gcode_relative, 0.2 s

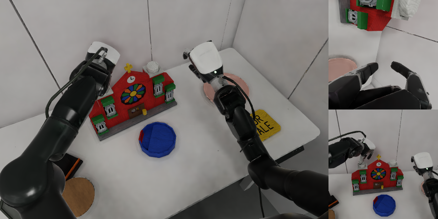R 612 -229 226, 72 -9 -68, 69 21 70, 24, tips -7 129 176, -6 175 177, -9 118 108, -35 125 113, -59 129 105. L 645 69 248, 23 25 -94, 73 -69 -1, 57, tips 10 109 183, 9 190 180, 12 122 112, 39 125 116, 64 129 106. Camera 92 140 789, 53 -28 -80, -46 -89 0

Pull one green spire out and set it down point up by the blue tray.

T1 G91 G1 X0.0 Y0.0 Z0.0 A0.0 B0.0 C0.0 S26.1
T2 G91 G1 X1.1 Y0.7 Z-5.8 A0.0 B0.0 C0.0 S64.4
